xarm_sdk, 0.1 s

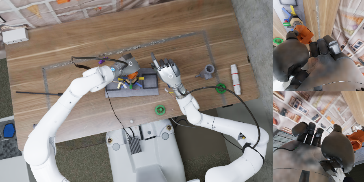R 601 -135 298, 90 21 -39, -40 3 -91, 60, tips -58 -124 241, -55 -198 240, -11 -127 172, 11 -127 167, 23 -134 139. L 573 -2 275, 26 18 -95, 57 -82 1, 42, tips -75 139 220, -77 196 222, -32 148 127, -13 151 125, 2 166 111. Camera 290 20 1384, 16 -3 -99, -21 -98 0
right.set_servo_cartesian([600.9, -134.9, 298.1, -113.1, 6.2, -79.5])
right.set_gripper_position(535)
right.move_thumb(-58.0, -123.9, 240.9)
right.move_index(-55.4, -198.4, 240.5)
right.move_middle(-10.8, -127.2, 172.5)
right.move_ring(10.7, -126.6, 166.7)
right.move_little(22.8, -133.9, 139.4)
left.set_servo_cartesian([572.7, -2.1, 274.7, 179.6, -18.4, 35.0])
left.set_gripper_position(382)
left.move_thumb(-75.3, 139.3, 220.3)
left.move_index(-76.6, 196.4, 222.0)
left.move_middle(-32.0, 147.9, 127.4)
left.move_ring(-13.1, 150.7, 125.4)
left.move_little(1.9, 165.8, 111.3)

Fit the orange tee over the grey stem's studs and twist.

right.set_servo_cartesian([600.9, -134.9, 298.1, -113.1, 6.0, -79.5])
right.set_gripper_position(549)
right.move_thumb(-57.8, -124.3, 240.9)
right.move_index(-55.1, -197.6, 240.5)
left.set_servo_cartesian([573.2, -2.2, 273.0, 179.6, -18.5, 35.0])
left.set_gripper_position(0)
left.move_ring(-13.1, 150.7, 125.3)
